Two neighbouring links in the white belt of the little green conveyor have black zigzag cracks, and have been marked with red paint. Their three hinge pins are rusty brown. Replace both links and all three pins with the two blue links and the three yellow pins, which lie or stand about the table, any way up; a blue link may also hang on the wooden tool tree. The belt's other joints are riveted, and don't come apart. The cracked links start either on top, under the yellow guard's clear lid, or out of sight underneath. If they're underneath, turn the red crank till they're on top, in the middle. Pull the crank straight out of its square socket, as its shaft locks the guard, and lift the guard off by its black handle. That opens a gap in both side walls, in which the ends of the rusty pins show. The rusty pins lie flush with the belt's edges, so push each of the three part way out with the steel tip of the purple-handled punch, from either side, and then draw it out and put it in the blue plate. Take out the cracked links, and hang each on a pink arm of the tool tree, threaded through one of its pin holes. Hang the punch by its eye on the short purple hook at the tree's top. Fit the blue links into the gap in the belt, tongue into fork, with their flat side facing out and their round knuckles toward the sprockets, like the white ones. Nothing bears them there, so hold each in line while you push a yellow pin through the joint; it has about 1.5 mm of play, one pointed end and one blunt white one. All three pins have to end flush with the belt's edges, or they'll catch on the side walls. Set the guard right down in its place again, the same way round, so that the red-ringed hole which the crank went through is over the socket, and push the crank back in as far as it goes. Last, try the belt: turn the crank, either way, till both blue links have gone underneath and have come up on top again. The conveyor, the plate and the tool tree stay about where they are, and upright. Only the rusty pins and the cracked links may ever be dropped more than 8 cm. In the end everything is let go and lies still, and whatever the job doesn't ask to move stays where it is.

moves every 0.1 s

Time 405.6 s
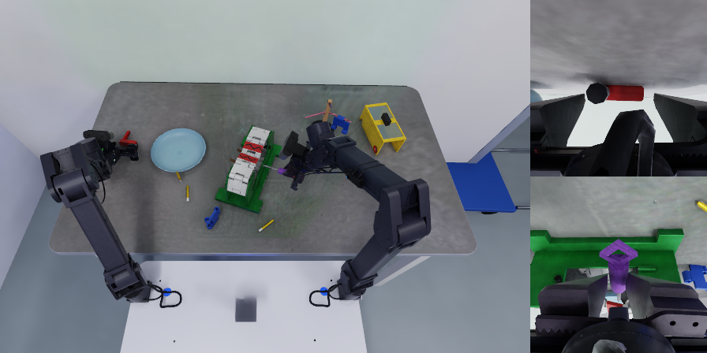C559 R521702378444580521466501406019 L375728425512548587401503512082

R512500522
R511500522
R511501521
R507501511
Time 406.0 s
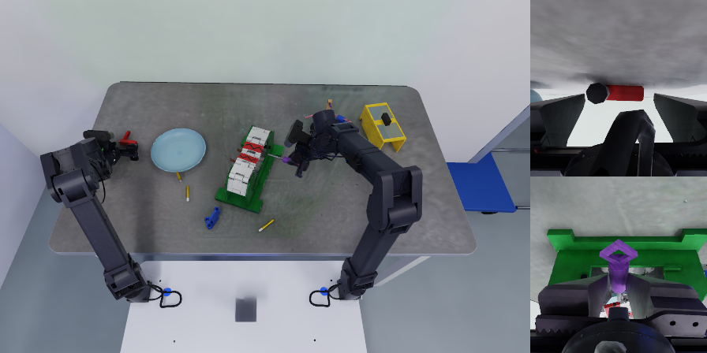C559 R525702388444580521467501406019 L375728425512548587401503512082

R506501508
R506500509
R507501511
R505502506
